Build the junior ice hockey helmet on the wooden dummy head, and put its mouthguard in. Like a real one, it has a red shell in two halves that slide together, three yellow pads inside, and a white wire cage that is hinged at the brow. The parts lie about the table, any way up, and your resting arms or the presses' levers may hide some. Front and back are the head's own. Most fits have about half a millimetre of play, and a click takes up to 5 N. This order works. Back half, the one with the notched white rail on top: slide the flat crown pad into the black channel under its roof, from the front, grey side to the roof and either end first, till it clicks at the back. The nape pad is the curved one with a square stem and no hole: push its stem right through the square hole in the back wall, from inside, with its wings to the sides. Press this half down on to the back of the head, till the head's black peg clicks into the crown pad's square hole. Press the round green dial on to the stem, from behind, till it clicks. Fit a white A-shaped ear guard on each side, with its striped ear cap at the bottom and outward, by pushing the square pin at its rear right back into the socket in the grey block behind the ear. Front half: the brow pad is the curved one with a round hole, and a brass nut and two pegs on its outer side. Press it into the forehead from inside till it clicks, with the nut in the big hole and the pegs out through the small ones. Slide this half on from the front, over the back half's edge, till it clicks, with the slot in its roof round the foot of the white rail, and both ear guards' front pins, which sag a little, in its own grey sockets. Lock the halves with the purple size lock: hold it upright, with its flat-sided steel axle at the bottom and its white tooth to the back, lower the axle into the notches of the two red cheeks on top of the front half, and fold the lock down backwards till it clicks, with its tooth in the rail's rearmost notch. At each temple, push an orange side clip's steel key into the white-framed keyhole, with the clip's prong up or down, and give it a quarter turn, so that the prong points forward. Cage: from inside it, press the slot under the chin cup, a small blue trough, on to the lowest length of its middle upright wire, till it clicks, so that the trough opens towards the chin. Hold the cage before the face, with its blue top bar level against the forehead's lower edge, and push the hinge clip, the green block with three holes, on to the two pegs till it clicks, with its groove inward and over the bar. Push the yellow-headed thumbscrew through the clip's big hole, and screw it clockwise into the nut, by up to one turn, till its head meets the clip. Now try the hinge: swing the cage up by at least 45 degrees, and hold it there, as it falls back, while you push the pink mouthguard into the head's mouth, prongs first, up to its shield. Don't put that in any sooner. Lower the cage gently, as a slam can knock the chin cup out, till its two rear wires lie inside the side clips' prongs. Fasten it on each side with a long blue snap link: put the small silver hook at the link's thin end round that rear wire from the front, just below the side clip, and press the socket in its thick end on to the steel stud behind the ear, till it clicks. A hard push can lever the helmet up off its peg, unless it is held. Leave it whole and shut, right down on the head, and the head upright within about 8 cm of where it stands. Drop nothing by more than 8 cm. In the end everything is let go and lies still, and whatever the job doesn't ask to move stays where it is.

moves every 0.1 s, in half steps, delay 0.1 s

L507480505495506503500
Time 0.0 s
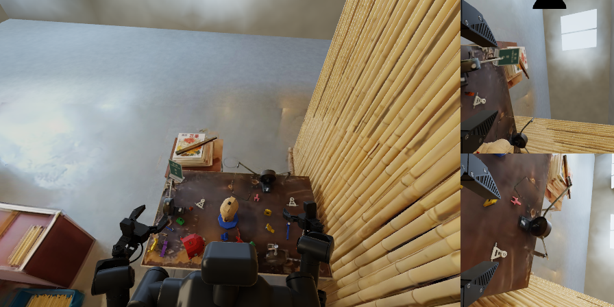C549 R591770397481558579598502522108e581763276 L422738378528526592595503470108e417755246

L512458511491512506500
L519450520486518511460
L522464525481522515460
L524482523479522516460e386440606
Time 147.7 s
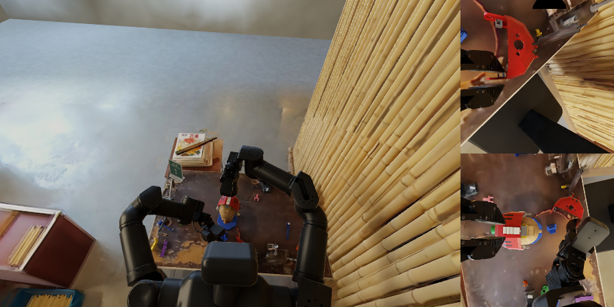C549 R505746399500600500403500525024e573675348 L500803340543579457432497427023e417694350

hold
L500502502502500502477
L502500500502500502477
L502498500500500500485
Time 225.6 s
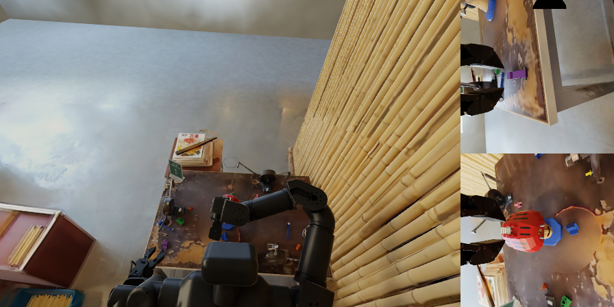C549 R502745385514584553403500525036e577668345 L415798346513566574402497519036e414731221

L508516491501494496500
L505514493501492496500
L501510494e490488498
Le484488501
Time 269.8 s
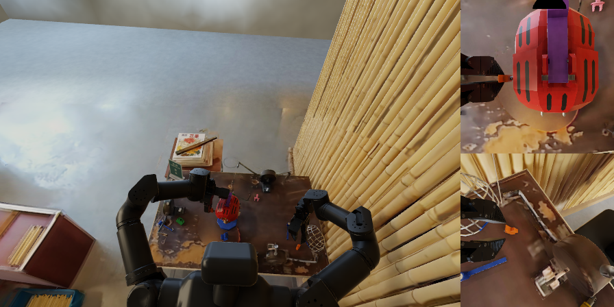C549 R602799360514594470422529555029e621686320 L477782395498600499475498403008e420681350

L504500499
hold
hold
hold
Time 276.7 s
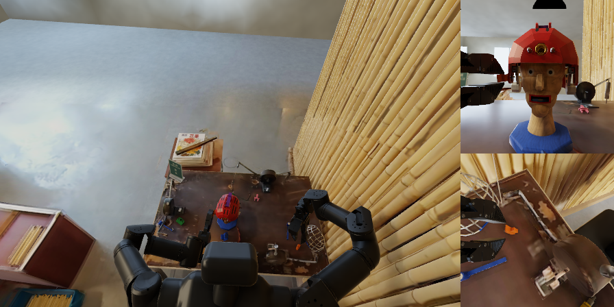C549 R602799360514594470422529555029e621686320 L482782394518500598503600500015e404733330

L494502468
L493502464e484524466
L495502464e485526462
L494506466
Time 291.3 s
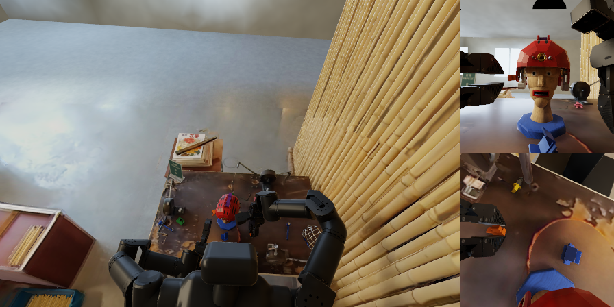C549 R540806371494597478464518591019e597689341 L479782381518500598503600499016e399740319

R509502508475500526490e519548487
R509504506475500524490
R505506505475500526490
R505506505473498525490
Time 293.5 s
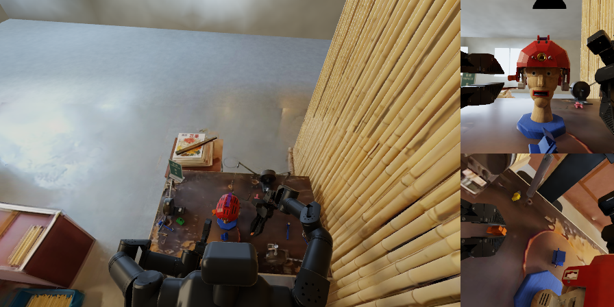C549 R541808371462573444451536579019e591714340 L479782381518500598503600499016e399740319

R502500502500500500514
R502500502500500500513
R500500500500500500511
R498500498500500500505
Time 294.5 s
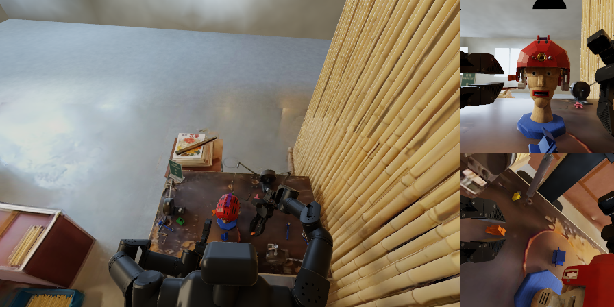C549 R541808372462574444451535580031e591714340 L479782381518500598503600499016e399740319

R509480514
R506482511512512502500
R501490504522522502500
R510490492524526501500
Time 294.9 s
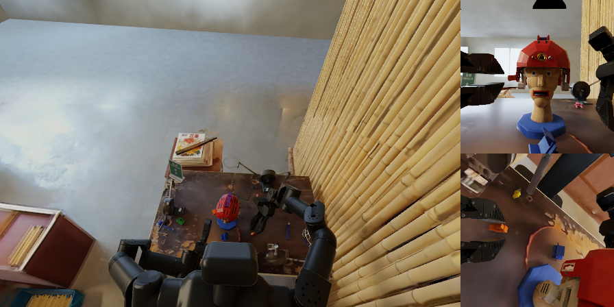C549 R542806374459577451456530585031e596710338 L479782381518500598503600499016e399740319

R504488491526524503500
R504488489524524503500
R502492488524526501500
R502492488526526501500
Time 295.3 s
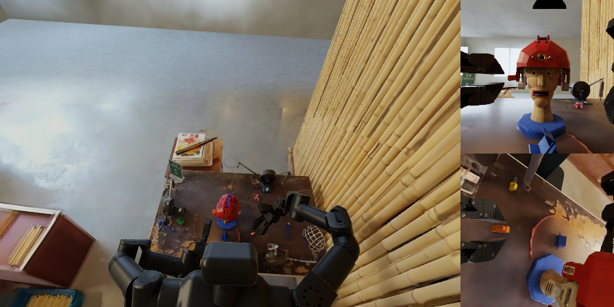C549 R543805374451583475474513596031e613701328 L479782381518500598503600499016e399740319

R501490486524524503500
R500494488512514502500
R498496491
hold
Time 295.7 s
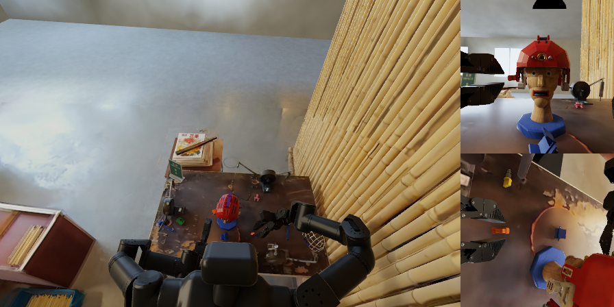C549 R544804372448585493487500599031e621698319 L479782381518500598503600499016e399740319

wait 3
R496508501500498498500
R492514500
R492518500
R496518499500498498500
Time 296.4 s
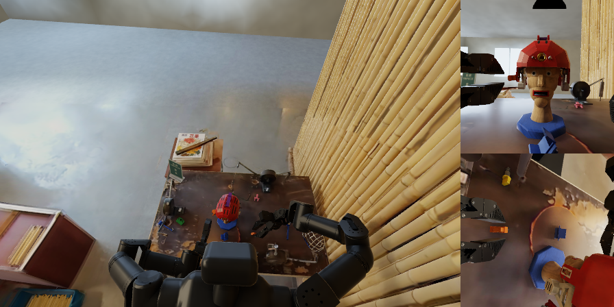C549 R542805373448585493486500599031e621699320 L479782381518500598503600499016e399740319

R496512499
R494510497
R494514497
R494514497
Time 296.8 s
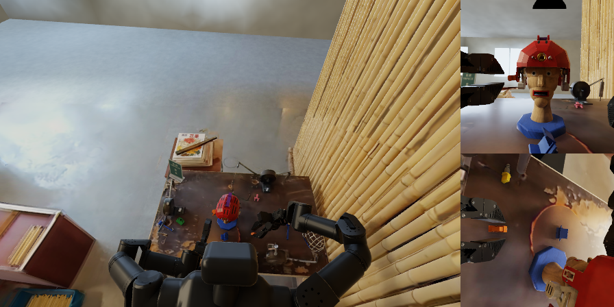C549 R541808373449586493486499599031e619700322 L479782381518500598503600499016e399740319

R496510497
R498504498
R500502498500500500469
R500502498500500500469
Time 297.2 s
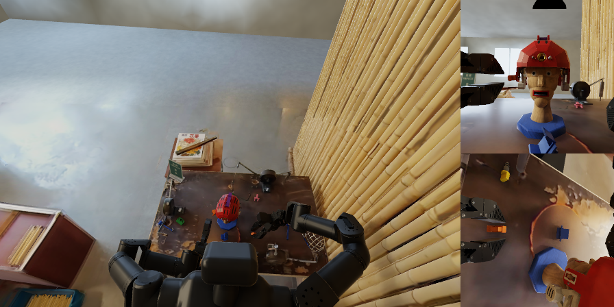C549 R541809373449586493486499599027e619700322 L479782381518500598503600499016e399740319

R500502498500500500478
R500502498500498500489
R500502498500498500489
R500502498498500500489
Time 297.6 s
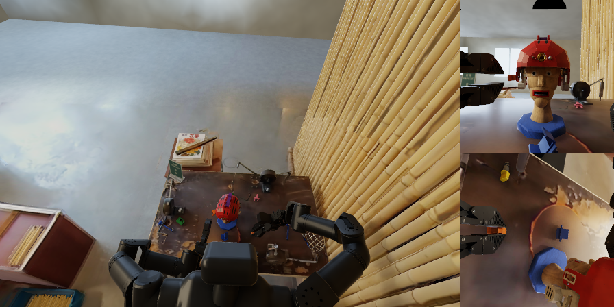C549 R541809373449586493485499599013e619700322 L479782381518500598503600499016e399740319

hold
hold
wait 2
R500488498
R500474498
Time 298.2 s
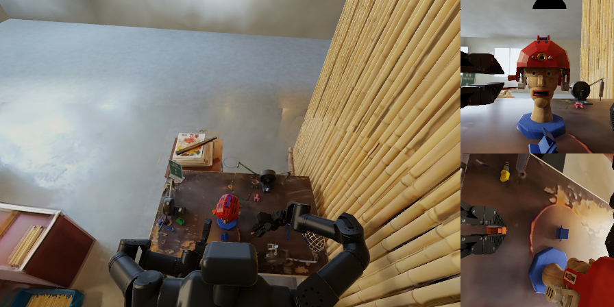C549 R541809373449586493485500599013e619700322 L479782381518500598503600499016e399740319

R485474493498500510490
R468484488496502520490
R457488479493506527490
R453484481492508533490
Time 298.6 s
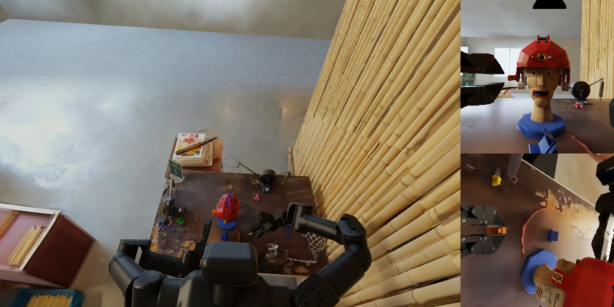C549 R536805370441581491486501599013e620701321 L479782381518500598503600499016e399740319

R455476489493510535490
R462472499493512535490
R469466510495514536490
R477464516497516534490e504536478
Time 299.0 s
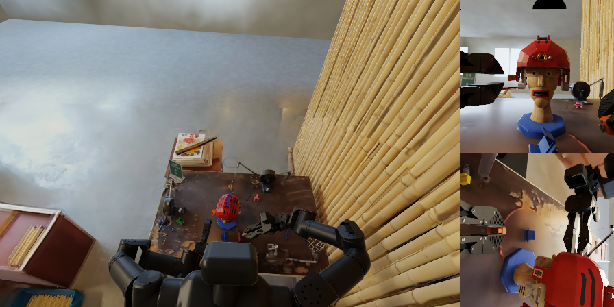C549 R527799368422562492492503600013e621706318 L479782381518500598503600499016e399740319

R489462524502520533490e507534475
R494458531502522533490
R506458540504522531490
R514456543506522530490
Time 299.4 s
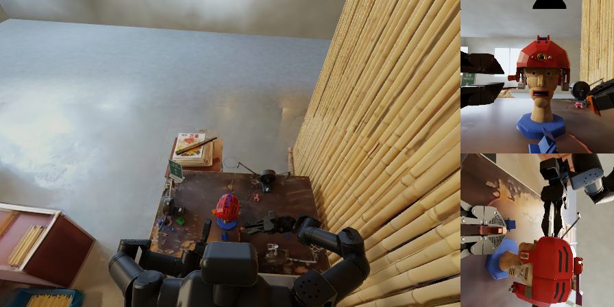C549 R524790373409542504505503600013e621712314 L479782381518500598503600499016e399740319

R527456548507526528490
R535454552509526526490
R516474534507516516490
R493494515501506504490
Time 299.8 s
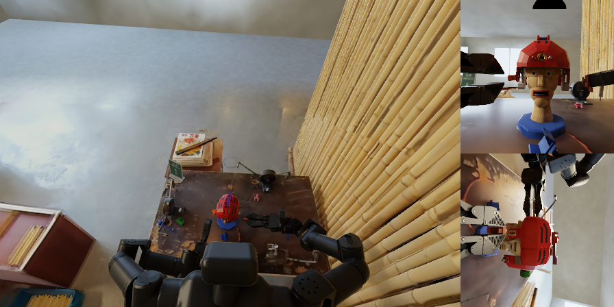C549 R529782382405524521521500598013e622716312 L479782381518500598503600499016e399740319

R480496506
R482494507
R484494507
R482494507
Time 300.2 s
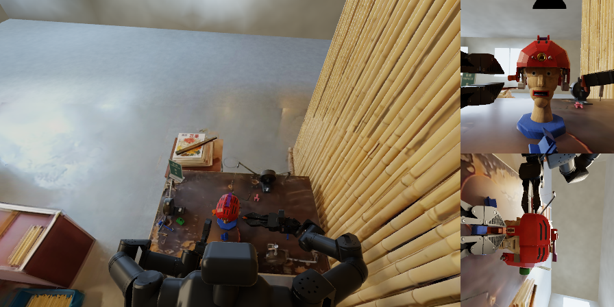C549 R526782383405523522523501597013e621717312 L479782381518500598503600499016e399740319

R482492507
R489492506e498508498
R495494505e499508496
R500496502
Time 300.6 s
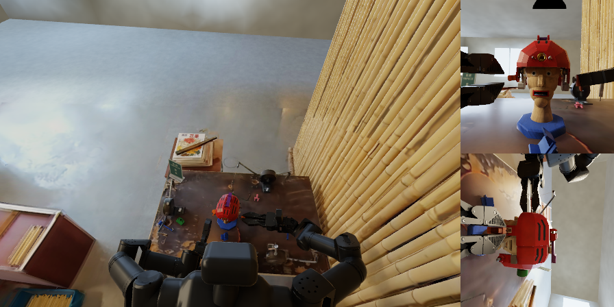C549 R524782384405523522523500597013e620718313 L479782381518500598503600499016e399740319

hold
R500496502
R500494502
R500496502
hold
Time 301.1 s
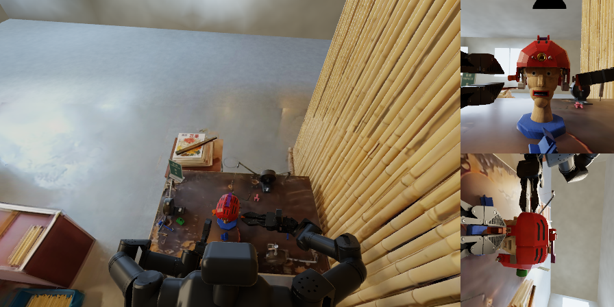C549 R524781384405523522523500597013e620718312 L479782381518500598503600499016e399740319

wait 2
R498498502502498500490
R494498501
R492498500
R494498501
R496500501
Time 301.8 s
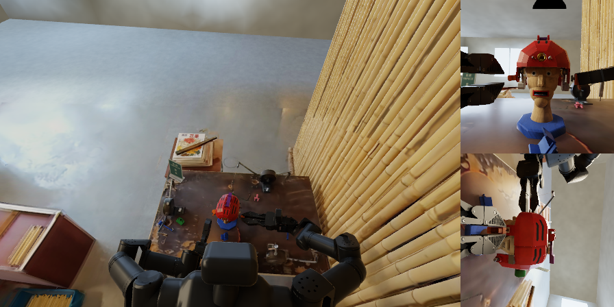C549 R523781384405522522522499598013e620718313 L479782381518500598503600499016e399740319

hold
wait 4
R498500500
R496500499
R494500499
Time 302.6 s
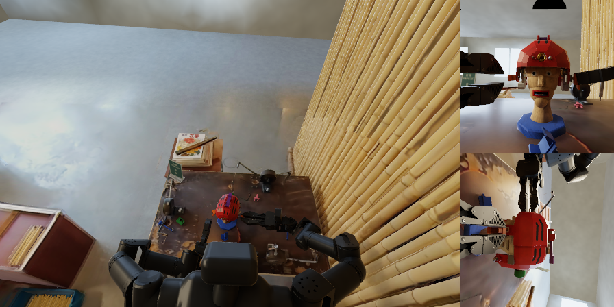C549 R522781385405522522522499598013e620719313 L479782381518500598503600499016e399740319

R492500500
R492500500
R494500501
R494498501
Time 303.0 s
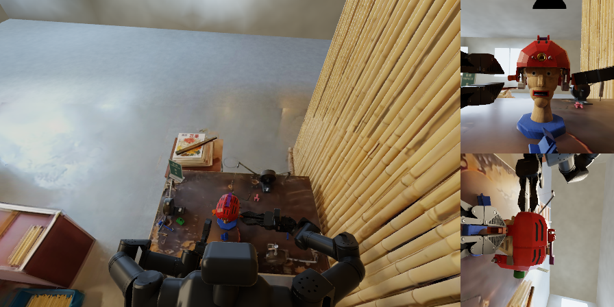C549 R521781385405522522522499598013e619719313 L479782381518500598503600499016e399740319

R494498501
R496498501
hold
hold
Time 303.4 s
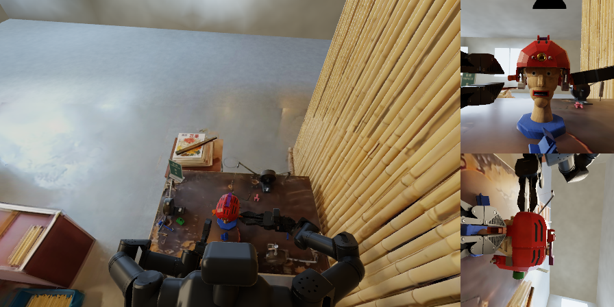C549 R520781385405522522522499598013e619719314 L479782381518500598503600499016e399740319

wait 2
R500500502504500503490
hold
R498500502
R496498501
R494498501
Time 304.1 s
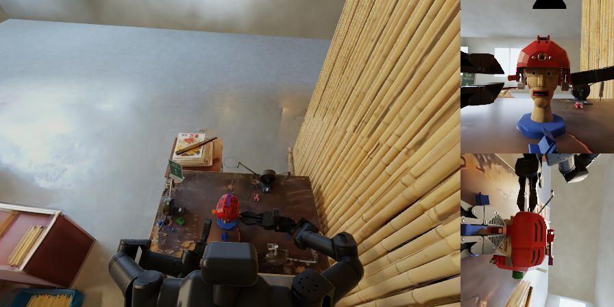C549 R520781385405521522522498598013e618720314 L479782381518500598503600499016e399740319

R494500501
hold
hold
hold
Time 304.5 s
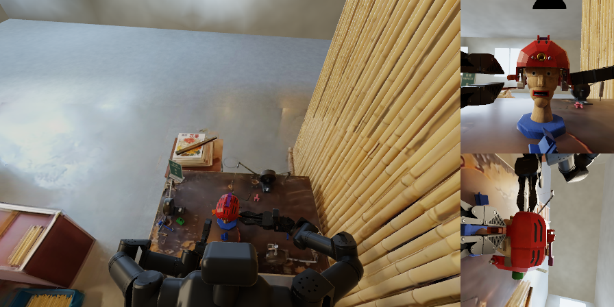C549 R519781385405521522522498598013e618720314 L479782381518500598503600499016e399740319

hold
hold
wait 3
R500500502487498506490
R500500502472498509490
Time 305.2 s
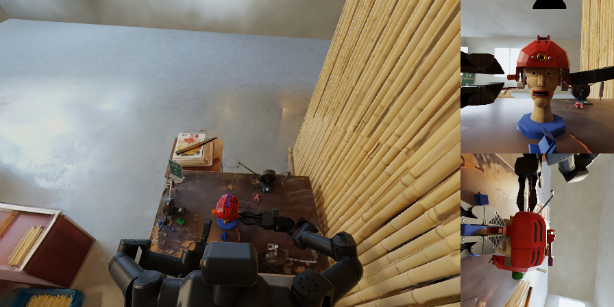C549 R519781385404521521522500598013e618720314 L479782381518500598503600499016e399740319

R500500502466498508490
R500498502464498507490
R500498502464500507490
R500498502466500508490
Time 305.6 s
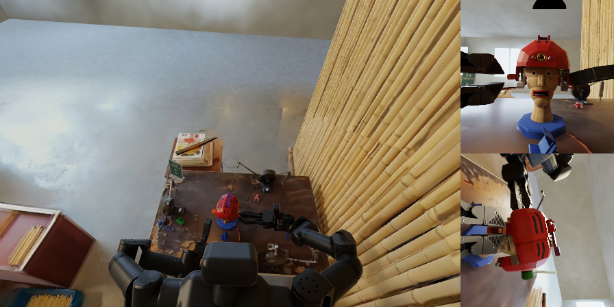C549 R519782385403519515520526595013e618719316 L479782381518500598503600499016e399740319

R500498500466500508490
R500498500466500506490
R500498500464500505490
R500496500464500507490e495502503
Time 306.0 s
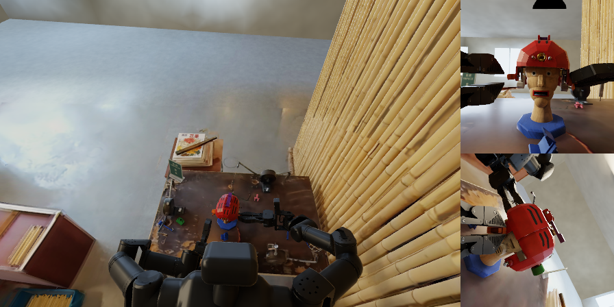C549 R519782385402517511518550585013e617718317 L479782381518500598503600499016e399740319

R500498500466498508490e493506505
R500498502466500510490
R500498502464500507490
R502498502464500507490
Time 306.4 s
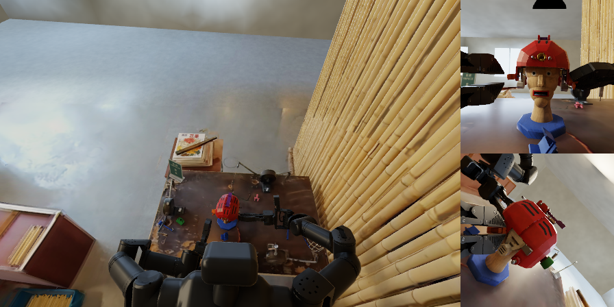C549 R519781385401514506515571569013e616718319 L479782381518500598503600499016e399740319

R502496502466500508490
R500498502466500508490
R502498502464498507490
R500498502464498507490
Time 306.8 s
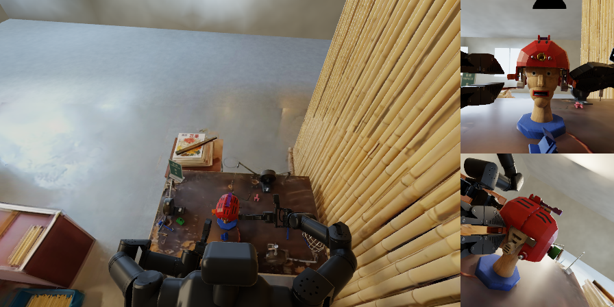C549 R519781385401510503510587548013e613718322 L479782381518500598503600499016e399740319

R500498502466500508490
R502498502466500508490e477514514
R502498502464500507490
R500498502464502509490
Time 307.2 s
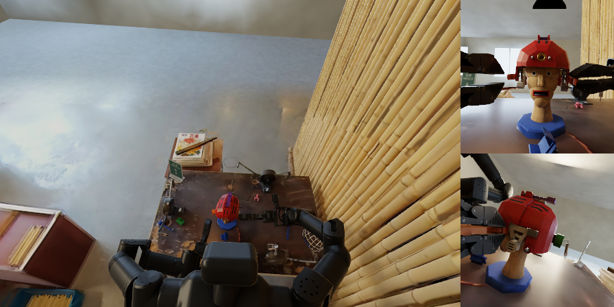C549 R519781385400506500505597524013e608719327 L479782381518500598503600499016e399740319

R500498502466502510490
R502498502466500508490
R502498502479500504490
R501498504494500501490
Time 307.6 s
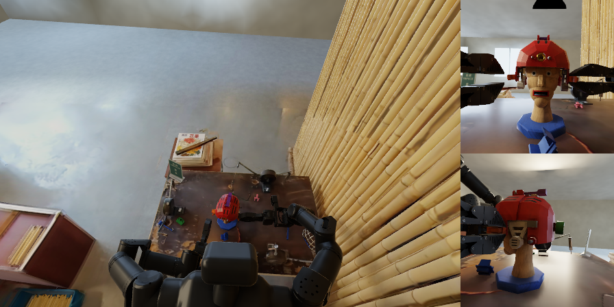C549 R519781385400500500500600500013e602722330 L479782381518500598503600499016e399740319

hold
hold
hold
hold
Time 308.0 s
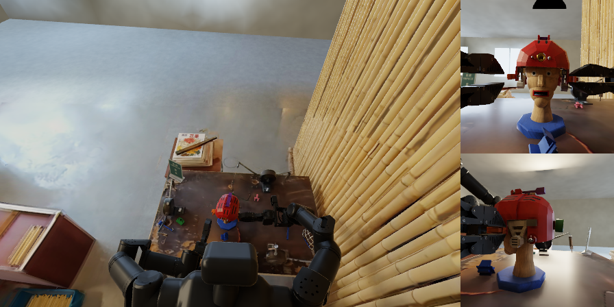C549 R519781385400500500500600499013e601722331 L479782381518500598503600499016e399740319

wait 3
R500498500500500500514
R500500500502500500508
R500500500502500500506
R501504496
R511504494
